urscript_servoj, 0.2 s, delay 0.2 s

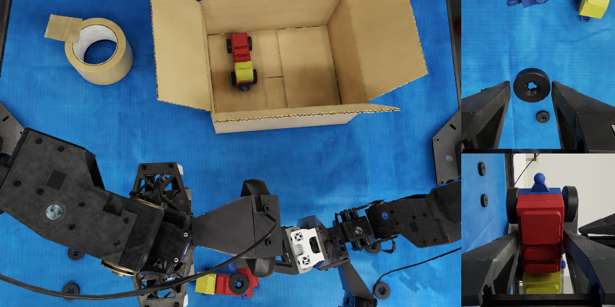R joints 24 18 47 8 -64 -93, -170 -22 133, -29 96 -3, 0 3 100, 31. L joints -19 11 -6 0 84 -23, -136 76 195, 0 -1 -100, -100 -8 0, 27. Camera -135 11 681, 21 -2 -98, 1 -100 2
servoj([0.4176, 0.3176, 0.8259, 0.1346, -1.1213, -1.6213]) # right
rq_move(116) # right
servoj([-0.3234, 0.1960, -0.1123, -0.0023, 1.4736, -0.4098]) # left
rq_move(134) # left

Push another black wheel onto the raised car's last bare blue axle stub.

rq_move(163) # right
servoj([-0.2964, 0.3966, -0.3967, 0.0148, 1.5346, -0.3825]) # left
rq_move(184) # left
